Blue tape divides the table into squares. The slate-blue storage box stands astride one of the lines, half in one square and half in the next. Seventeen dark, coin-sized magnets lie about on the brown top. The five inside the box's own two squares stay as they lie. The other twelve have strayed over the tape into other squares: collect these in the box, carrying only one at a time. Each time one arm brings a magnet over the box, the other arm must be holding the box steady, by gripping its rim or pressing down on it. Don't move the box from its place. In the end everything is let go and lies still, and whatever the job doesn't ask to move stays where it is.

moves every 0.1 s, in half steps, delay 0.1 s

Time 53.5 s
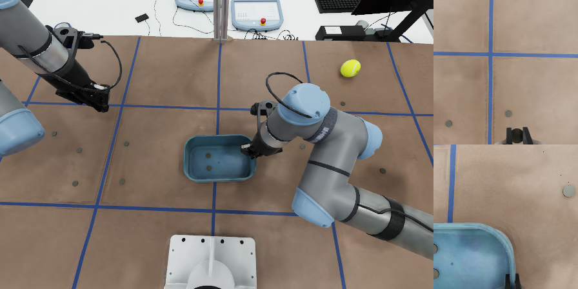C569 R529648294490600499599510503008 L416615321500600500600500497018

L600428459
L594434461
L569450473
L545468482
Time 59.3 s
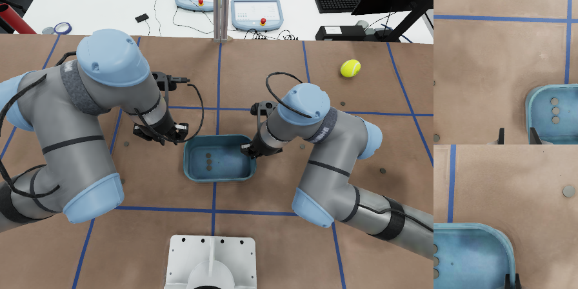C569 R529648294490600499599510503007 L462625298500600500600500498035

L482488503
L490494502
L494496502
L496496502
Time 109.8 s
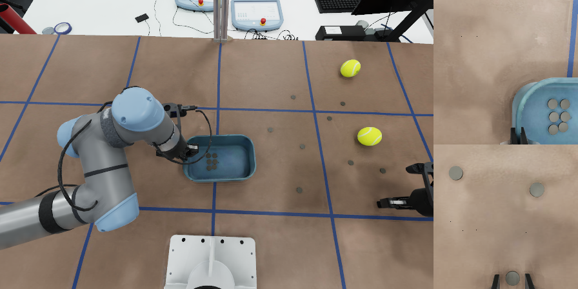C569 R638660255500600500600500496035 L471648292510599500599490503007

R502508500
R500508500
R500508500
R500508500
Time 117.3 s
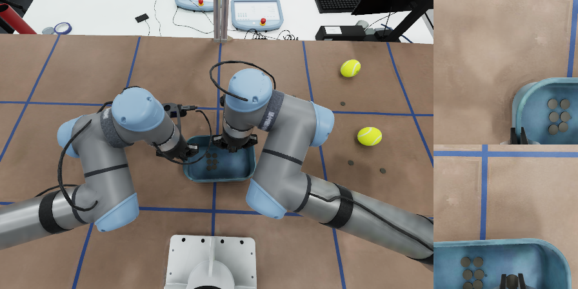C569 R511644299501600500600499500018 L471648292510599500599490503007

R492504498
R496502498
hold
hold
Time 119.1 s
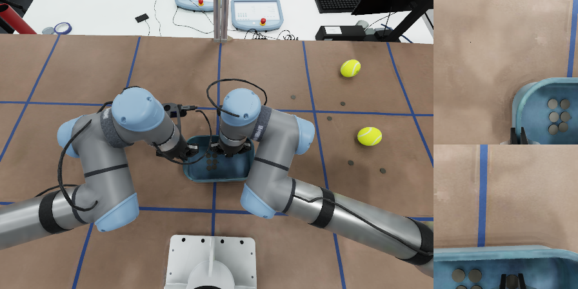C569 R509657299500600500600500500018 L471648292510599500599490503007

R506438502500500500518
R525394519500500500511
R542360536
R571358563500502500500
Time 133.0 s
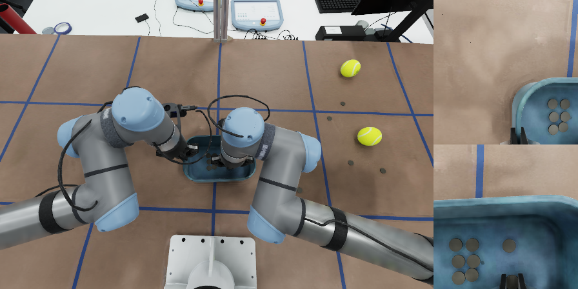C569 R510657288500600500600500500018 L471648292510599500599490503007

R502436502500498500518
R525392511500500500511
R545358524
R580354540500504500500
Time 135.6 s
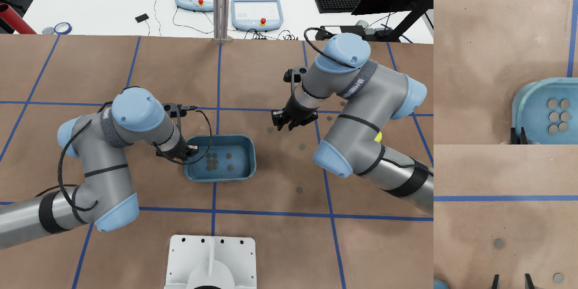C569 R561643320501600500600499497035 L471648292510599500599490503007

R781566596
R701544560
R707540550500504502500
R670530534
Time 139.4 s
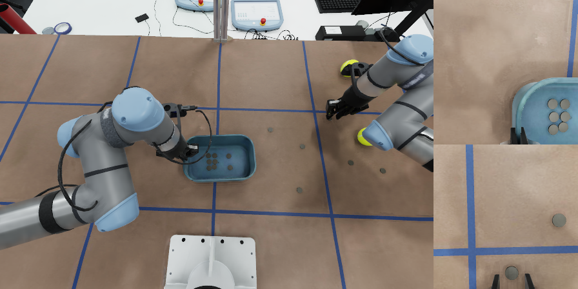C569 R612658337500600500600500495035 L471648292510599500599490503007

R500520504
R500514504
R500508504
R498504504
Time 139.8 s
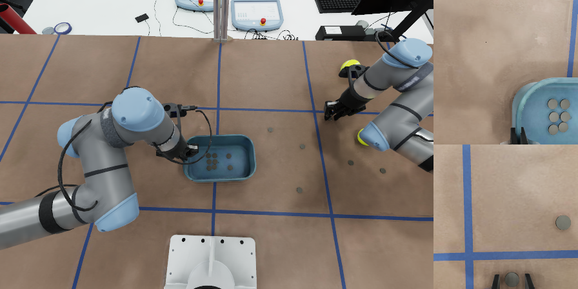C569 R612660337500600500600500495035 L471648292510599500599490503007

R498502504500500500465
R500502504500500500465
R500502504500500500465
hold
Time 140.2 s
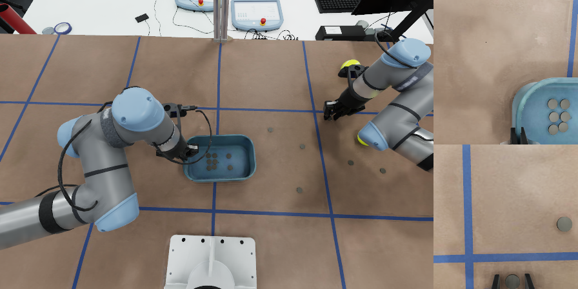C569 R612661338500600500600500494028 L471648292510599500599490503007

R490468499500498500478
R482436491500500500483
R445410475500498500483
R412394458500498502483
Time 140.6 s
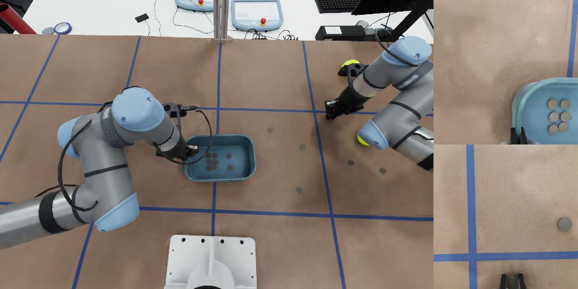C569 R611658338500600500600500495018 L471648292510599500599490503007

R383388446
R363388437
R391416449
R385416448
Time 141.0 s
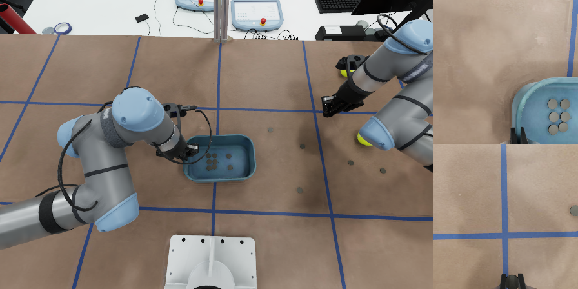C569 R599645332500600500600500495018 L471648292510599500599490503007

R379412446
R367404441
R391422451
R385418448500498500490
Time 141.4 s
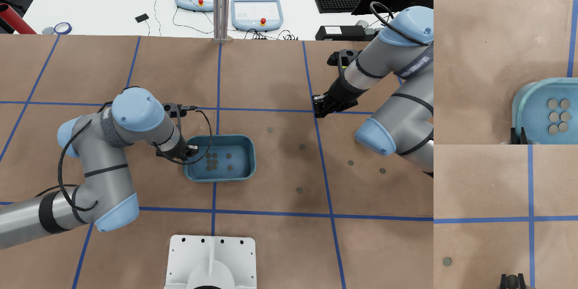C569 R584635326500600500600500495018 L471648292510599500599490503007

R381414446
R367404441
R393424451
R387418450
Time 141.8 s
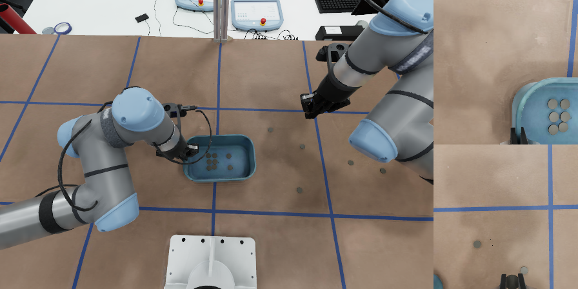C569 R570625320500600500600500496018 L471648292510599500599490503007

R381414446500498500490
R367404441
R393424451
R387418448
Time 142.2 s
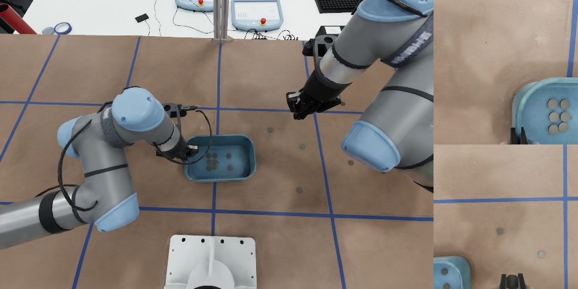C569 R556615314500600500600500496018 L471648292510599500599490503007

R402430455
R410434458500498500490
R434452469
R457468480
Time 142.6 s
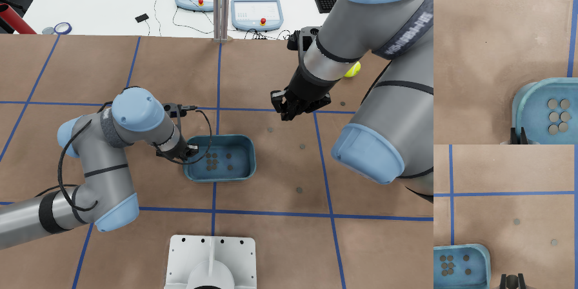C569 R544606308500600500600500497018 L471648292510599500599490503007

R475482487
R488490493
R494496496
hold
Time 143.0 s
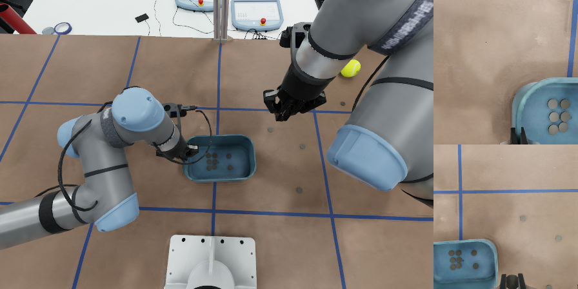C569 R540603306500600500600500497018 L471648292510599500599490503007

hold
R504504502
R504504502
R504504502
R504504502
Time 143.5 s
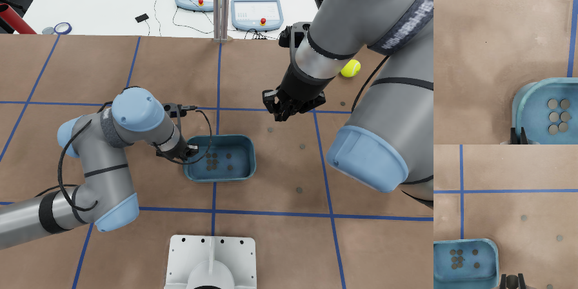C569 R539603306500600500600500498018 L471648292510599500599490503007

R504502502
hold
hold
hold
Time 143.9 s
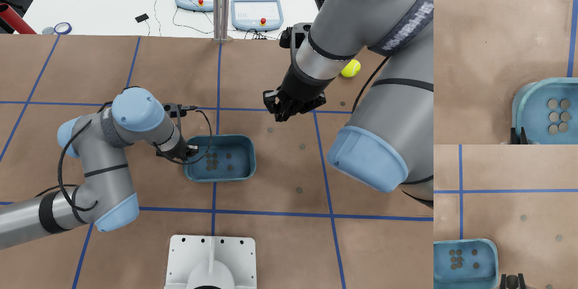C569 R540603306500600500600500498018 L471648292510599500599490503007

R486520501
R450572497500498500490
R401646483500496498490
R354718459
R372690460
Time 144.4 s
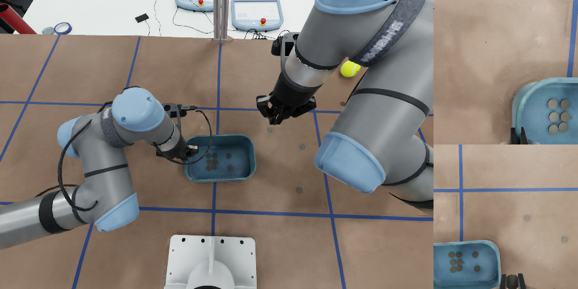C569 R535611306501600499600499498018 L471648292510599500599490503007

R357716437500494500490
R364714421
R392666431
R413638436
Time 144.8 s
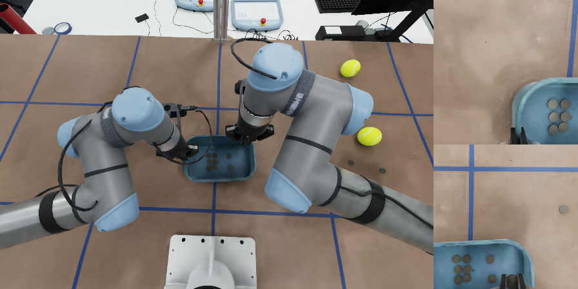C569 R519637300501600499600499500018 L471648292510599500599490503007

R444586455
R464552470
R479526481
R485512489
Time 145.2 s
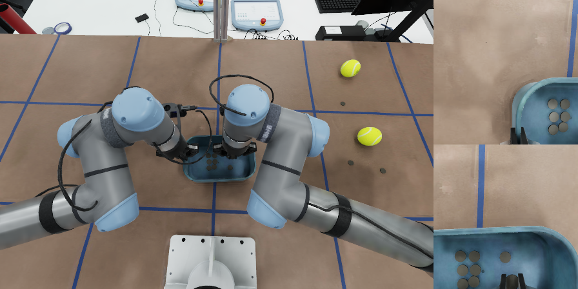C569 R511650294501600499600499501018 L471648292510599500599490503007

R490504495
R492502496
R494500496
R496500498
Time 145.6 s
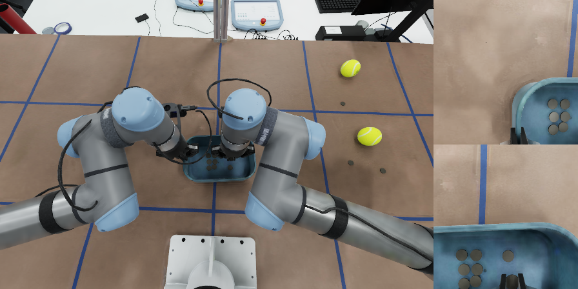C569 R510651294501600499600499501018 L471648292510599500599490503007

hold
hold
R500510500
R502522500
R502534500
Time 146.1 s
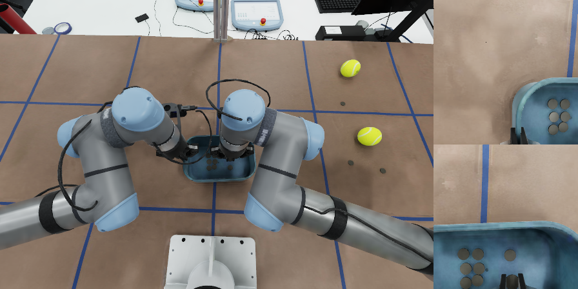C569 R510651293501600500600499501018 L471648292510599500599490503007

R502542500
R504540502
R504538502
R504526500500500502518
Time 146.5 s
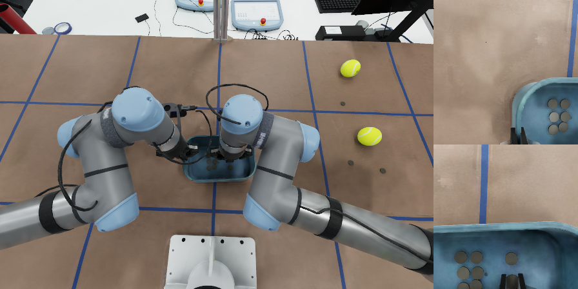C569 R509655293500600500600500501018 L471648292510599500599490503007

R504516500500500500518
R506476500500500500518
R508438502500500500518
R529394513500502500511
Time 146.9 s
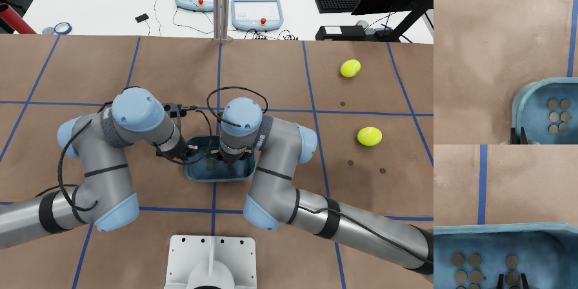C569 R509657293500600500600500501030 L471648292510599500599490503007

R549362526
R586358542
R613364554500504500500
R598400547
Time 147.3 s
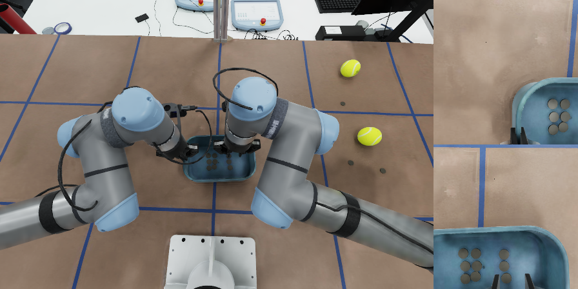C569 R514643296500600500600500500035 L471648292510599500599490503007

R590422542
R578438536500504500500
R557458525
R539472518
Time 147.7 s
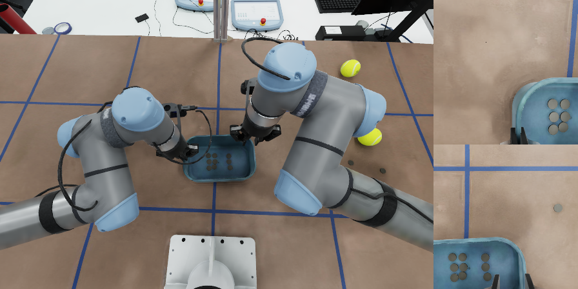C569 R525632301500600500600500499035 L471648292510599500599490503007

R525484511
R514490507
R510494503
R506496502
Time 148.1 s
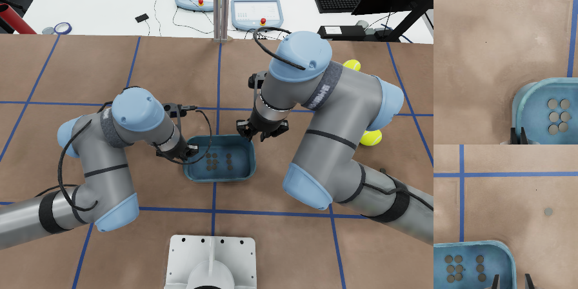C569 R528629303500600500600500498035 L471648292510599500599490503007

R506498502
hold
hold
hold
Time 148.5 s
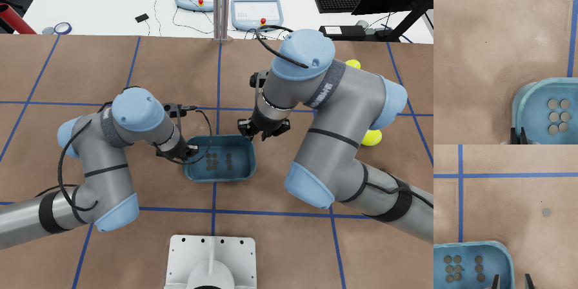C569 R529629303500600500600500498035 L471648292510599500599490503007

hold
R513510517
R557534561500500498500
R626568626500500496500
R718602691
R697588666
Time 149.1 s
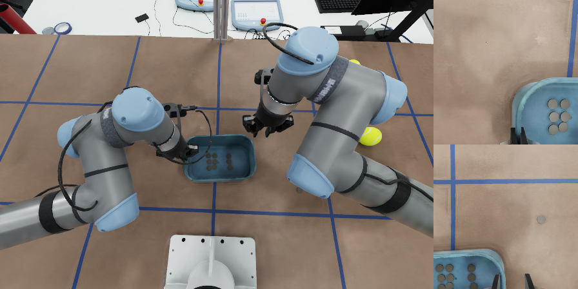C569 R535632310501600500600499498035 L471648292510599500599490503007

R656566624
R715572641500502498500
R669554606
R765568639
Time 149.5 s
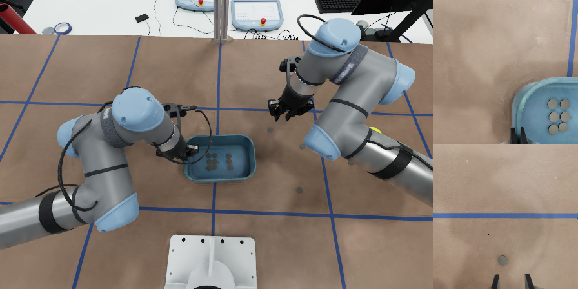C569 R558642328502600500600498498035 L471648292510599500599490503007

R716552607
R792556620500504500500
R729542587
R778542582500504502500
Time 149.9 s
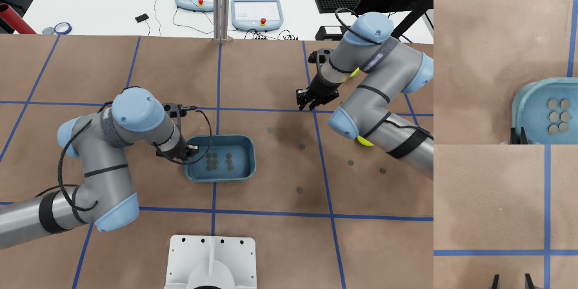C569 R587649343502600500600498497035 L471648292510599500599490503007

R713530555
R731528547500504504500
R696520532
R645514521
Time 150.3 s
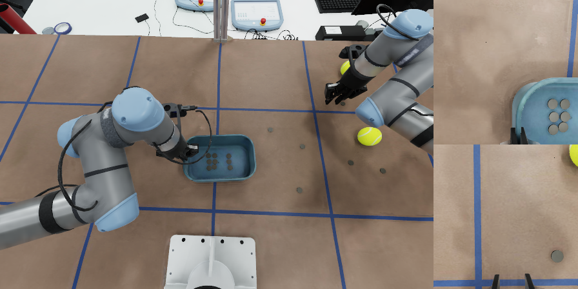C569 R615653351501600500600499496035 L471648292510599500599490503007

R595510511
R552506505
R526504503
R512502501
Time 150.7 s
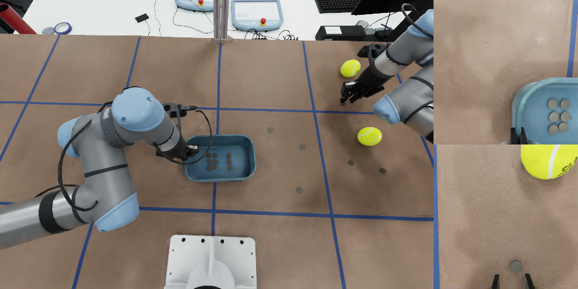C569 R629654353500600500600500495035 L471648292510599500599490503007

R506502500
hold
hold
hold
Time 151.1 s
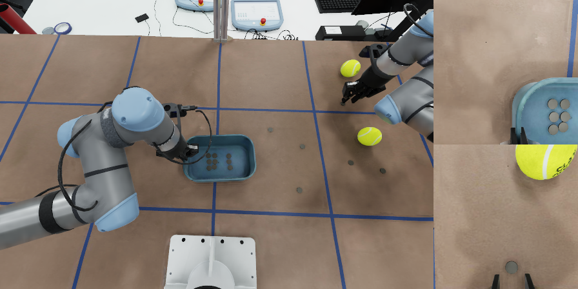C569 R630655353500600500600500495035 L471648292510599500599490503007

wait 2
R498512502
R498524506
R498534508
R496536508
R496532508
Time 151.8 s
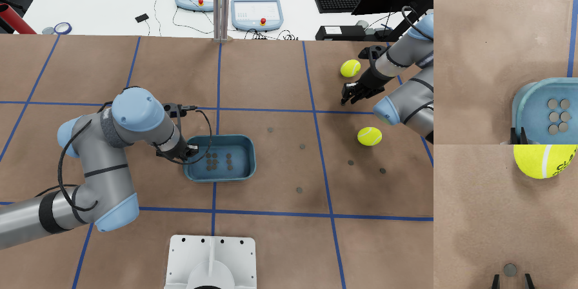C569 R631657354500600500600500494035 L471648292510599500599490503007

R496528506
R496520506
R496512506
R496508506
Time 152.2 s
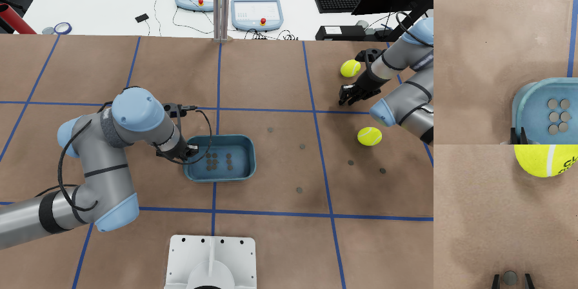C569 R631660354500600500600500494035 L471648292510599500599490503007

R494504506
R494502504500498500465
R494500504500498500465
R496500504500498500465
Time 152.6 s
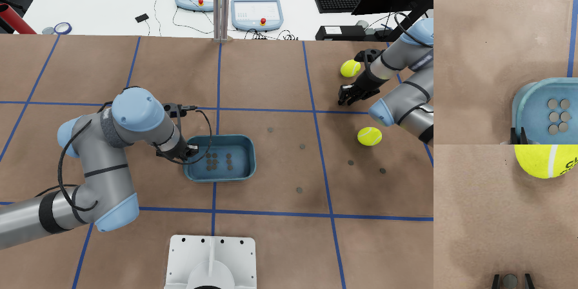C569 R631661355500600500600500494035 L471648292510599500599490503007

R496500504
R488468499500500500478
R478436493500500500483
R441410475500500500483
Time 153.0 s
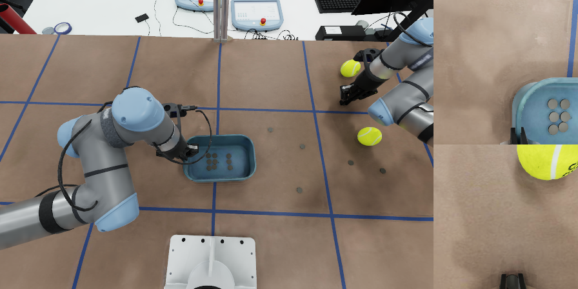C569 R630660355500600500600500495018 L471648292510599500599490503007

R412394458500500502483
R383388444
R365388435
R391414445
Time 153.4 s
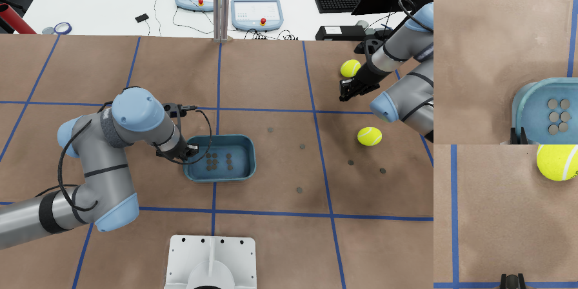C569 R621649352500600500600500495018 L471648292510599500599490503007

R387414444
R383412442
R371404436500498500490
R360398431
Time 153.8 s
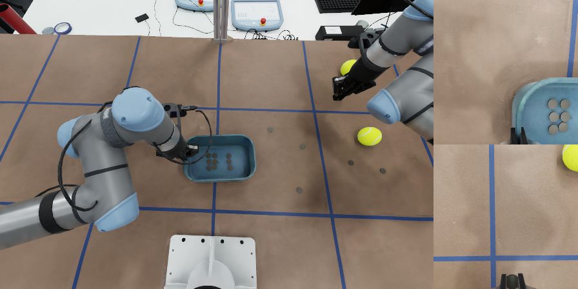C569 R606638345500600500600500496018 L471648292510599500599490503007

R389418445
R385416444
R381412442
R367404437
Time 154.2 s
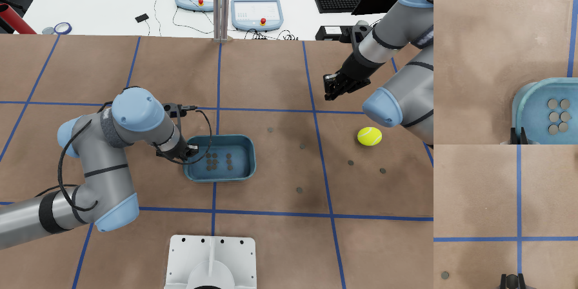C569 R591627338500600499600500496018 L471648292510599500599490503007

R393422449
R387418446
R381414444500498500490
R369404438
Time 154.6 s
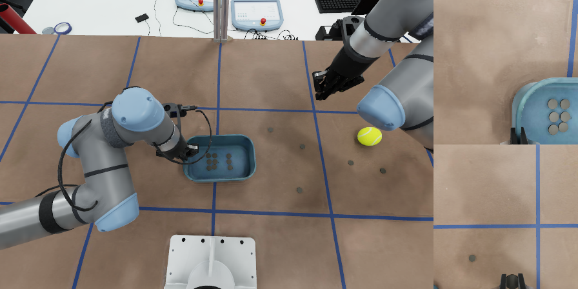C569 R577617332500600499600500497018 L471648292510599500599490503007

R393422449
R410432456
R424442462
R447458473
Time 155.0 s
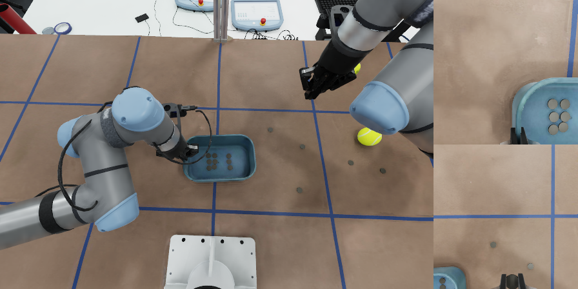C569 R564607326500600499600500497018 L471648292510599500599490503007

R465472482
R479484489
R490490493
R496494496
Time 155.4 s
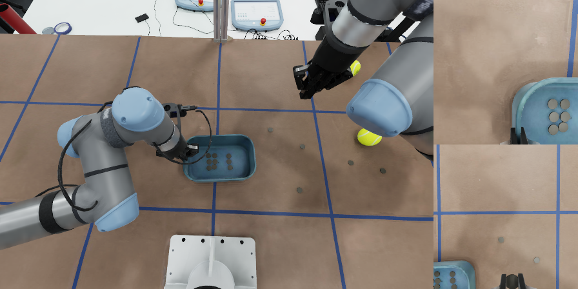C569 R559604324500600499600500498018 L471648292510599500599490503007

R498496496
hold
hold
hold
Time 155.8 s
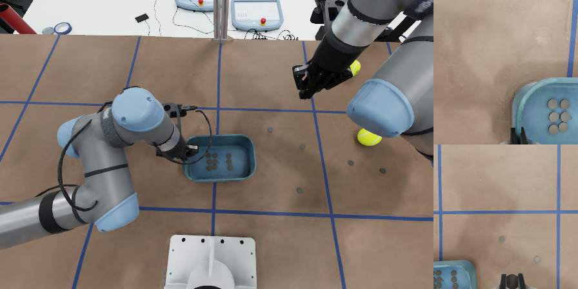C569 R558603323500600499600500497018 L471648292510599500599490503007

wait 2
R480522497500498498490
R421572486
R338638462500496496490
R346628464
R284672427500496498490
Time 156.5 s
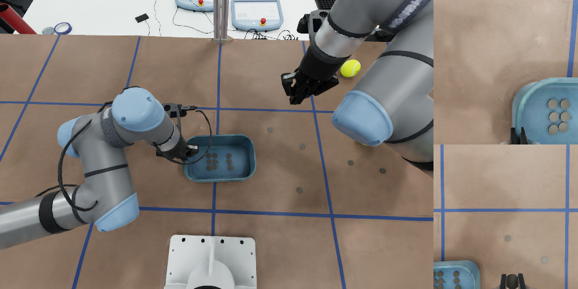C569 R550610321501600499600499498018 L471648292510599500599490503007

R331632436
R287662399500496500490
R336622418
R314634391500498502490
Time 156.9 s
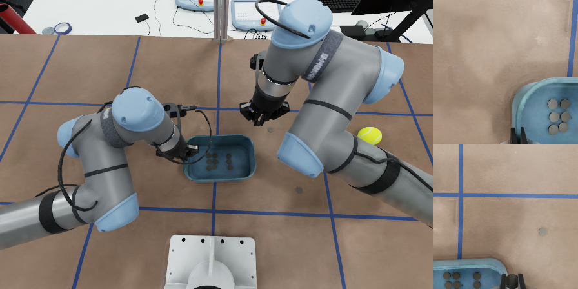C569 R527628313501600499600499500018 L471648292510599500599490503007

R339614398
R378584418
R419554444
R454530468
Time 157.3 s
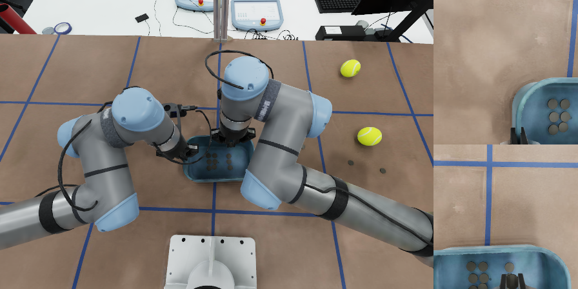C569 R509642302501600499600499500018 L471648292510599500599490503007

R477514485
R488508495
R494502498
hold
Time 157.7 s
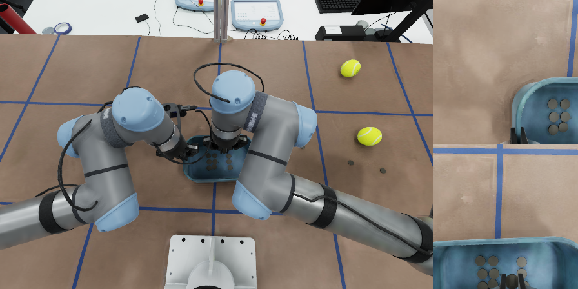C569 R504645298501600499600499500018 L471648292510599500599490503007

hold
R504498504
R504498504
R504498504
R504498504
R504498502
